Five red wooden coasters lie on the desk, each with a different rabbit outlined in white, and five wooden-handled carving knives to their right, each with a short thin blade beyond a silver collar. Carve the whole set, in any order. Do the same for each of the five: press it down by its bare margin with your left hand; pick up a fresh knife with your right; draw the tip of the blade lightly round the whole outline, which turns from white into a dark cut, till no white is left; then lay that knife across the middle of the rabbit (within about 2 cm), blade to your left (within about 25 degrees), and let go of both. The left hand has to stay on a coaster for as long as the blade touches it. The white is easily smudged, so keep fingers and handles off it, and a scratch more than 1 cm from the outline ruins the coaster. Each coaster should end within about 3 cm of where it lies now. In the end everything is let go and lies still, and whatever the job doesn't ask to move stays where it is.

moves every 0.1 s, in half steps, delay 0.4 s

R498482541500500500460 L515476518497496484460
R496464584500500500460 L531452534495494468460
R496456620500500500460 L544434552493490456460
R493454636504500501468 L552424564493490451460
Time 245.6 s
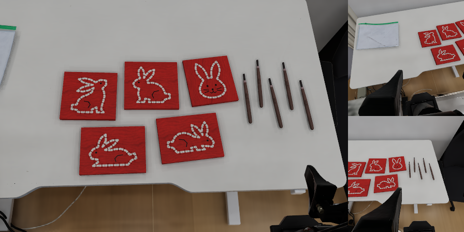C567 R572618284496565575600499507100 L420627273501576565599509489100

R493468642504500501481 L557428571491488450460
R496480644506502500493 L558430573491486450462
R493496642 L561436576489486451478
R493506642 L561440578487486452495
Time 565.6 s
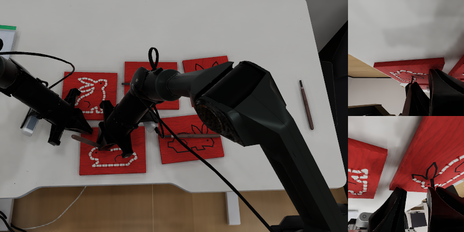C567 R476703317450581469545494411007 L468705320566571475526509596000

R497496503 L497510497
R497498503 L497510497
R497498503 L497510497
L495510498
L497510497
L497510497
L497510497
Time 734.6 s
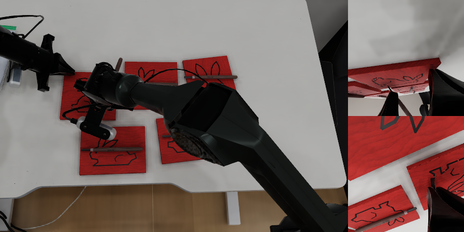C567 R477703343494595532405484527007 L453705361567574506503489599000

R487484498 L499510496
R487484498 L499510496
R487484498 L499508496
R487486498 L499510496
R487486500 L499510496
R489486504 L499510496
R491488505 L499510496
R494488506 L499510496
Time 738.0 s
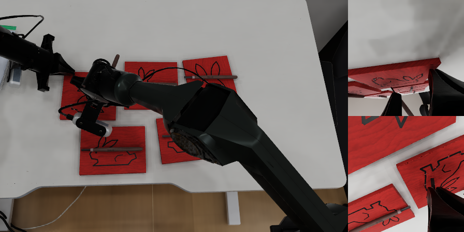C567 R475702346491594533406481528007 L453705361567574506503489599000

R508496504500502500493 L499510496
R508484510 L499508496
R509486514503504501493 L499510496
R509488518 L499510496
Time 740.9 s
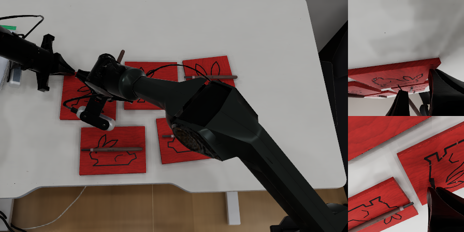C567 R477703350491594534407480531007 L453705361567574506503489599000

R490498508 L499510496
R491498503 L499510496
R490502501 L499508496
R490504501 L499510496
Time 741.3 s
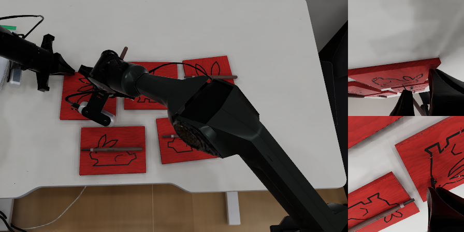C567 R478703353491593535408479533007 L453705361567574506503489599000

R489504504 L499510496
R491504503 L499510496
R491504503 L499510496
R492504501 L499510496
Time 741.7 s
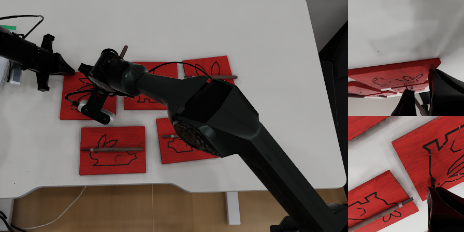C567 R477703354491593536408478533007 L453705361567574506503489599000

R495504498 L499510496
R496504495498500501493 L499510496
R497504492 L499510496
R497504492 L499510496
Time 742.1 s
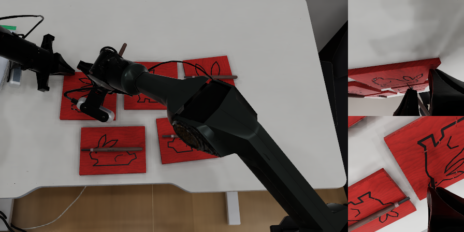C567 R476703356490592537409476534007 L453705361567574506503489599000

R497504492 L499508496
R497504492 L499510496
R497504492 L499510496
R498504494 L499510496
R498502494 L499508496
R498502494 L499508496
R498502494 L499510496
R498504494 L499510496
R498504494 L499510496
R498502494 L499508496
R498502494 L499510496
R498502494 L499510496
R498502494 L499510496
R497482497501500502493 L499510496
R496460499503500503493 L499510496
R498460484500498500493 L499510496
R499460468499496496493 L499510496
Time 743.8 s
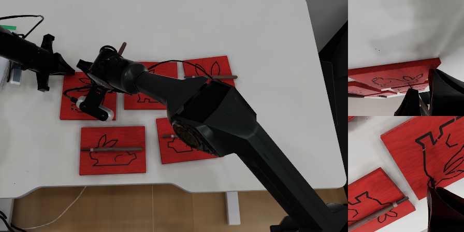C567 R476703356490592537409476534007 L453705361567574506503489599000

R495460449496490495493 L499510496
R487462434496488495493 L499510496
R484470442496488495493 L499510496
R482480455499490496493 L499510496
R484482478 L499508496
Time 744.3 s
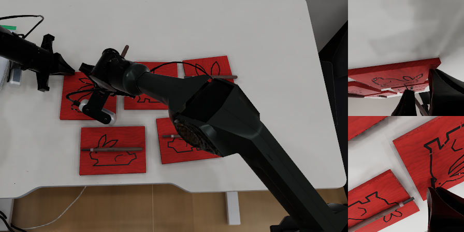C567 R478703353491593535408479533007 L453705361567574506503489599000

R486482490 L499510496
R487490494 L499510496
R490500495 L499510496
R490502495 L499510496
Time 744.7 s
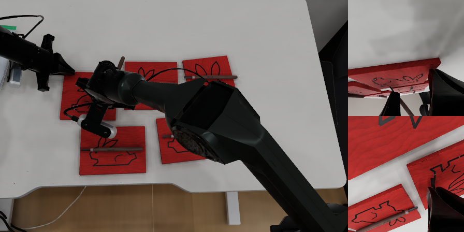C567 R478703344493595531406483529007 L453705361567574506503489599000

R489504498 L499510496
R489504500 L499508496
R490504501502498499493 L499510496
R491502505 L499510496
R490502508503500501493 L499510496
R492504507 L499510496
R492502507 L499510496
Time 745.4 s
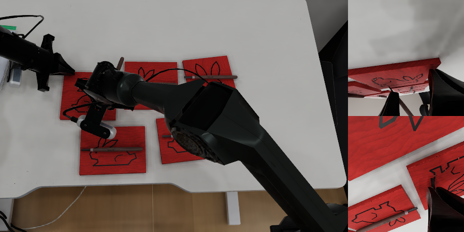C567 R478703344493595531406484529007 L453705361567574506503489599000

R494502506 L499508496
R494502506 L499510496
R493502505 L499510496
R491502505 L499510496
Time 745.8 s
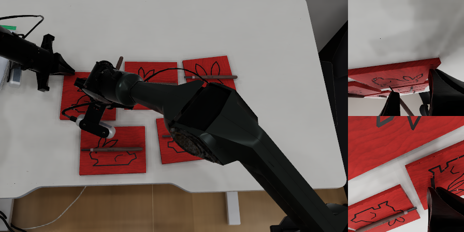C567 R477703344494595531406484529007 L453705361567574506503489599000

R491502505 L499510496
R493502505 L499510496
R493502505 L499510496
R493502505501500504493 L499510496
R493502505 L499510496
R494502506 L499510496
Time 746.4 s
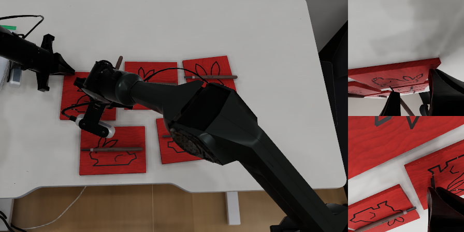C567 R477703345494595531406484529007 L453705361567574506503489599000

R494502506 L499510496
R494502506 L499510496
R494502506 L499508496
R494502506 L499510496
R494480508504500505493 L499510496
R496458512506500506493 L499510496
R484458503506498506493 L499510496
R472458493506496506493 L499510496
R452458483506492506493 L499510496
R440458474507488508493 L499510496
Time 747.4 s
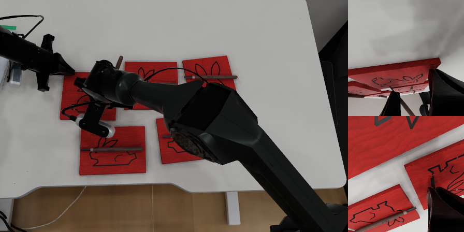C567 R477703345493595531406484529007 L453705361567574506503489599000

R441458478507490508493 L499510496
R449470486506492506493 L499508496
R456480494506494506493 L499510496
R468480501506496504493 L499510496
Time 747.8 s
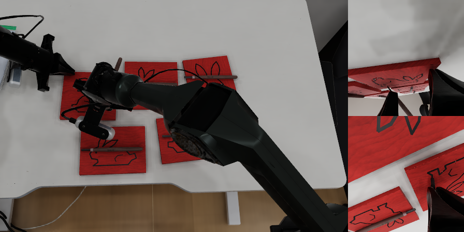C567 R475703343492595531405483527007 L453705361567574506503489599000

R475478502504498505493 L499510496
R480480503504498505493 L499510496
R480488503504498505493 L499510496
R480494503 L499508496
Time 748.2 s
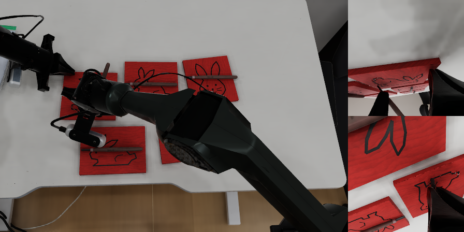C567 R470703339489594532405481523007 L453705361567574506503489599000

R480498503 L499510496
R482500502 L499510496
R481502500 L499508496
R480502498 L499510496
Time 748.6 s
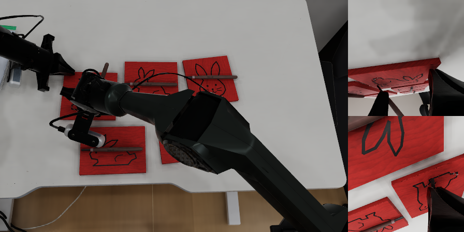C567 R469703339489594532405481523007 L453705361567574506503489599000

R480502498 L499510496
R480502497 L499510496
R481502494503496503493 L499510496
R481502494 L499508496
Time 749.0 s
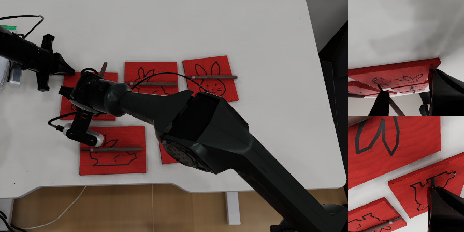C567 R468703340488594532405480523007 L453705361567574506503489599000

R483502493 L499510496
R483502493 L499510496
R483502493 L499510496
R485502493 L499510496
